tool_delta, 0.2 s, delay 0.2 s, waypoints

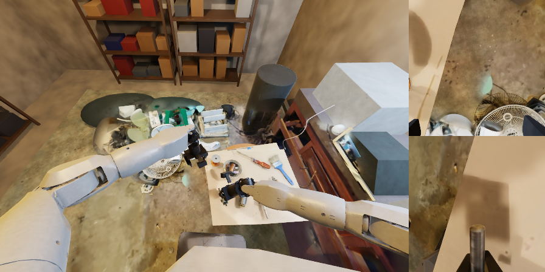R 96 854 199, -52 85 4, 79 46 40, 9. L -38 744 345, 11 97 -22, -89 0 -45, 74. Base. Camera 907, 0 82 58, 100 0 0

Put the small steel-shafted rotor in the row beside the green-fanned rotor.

R488511525500499500491 L499500500500500499502 B500500500
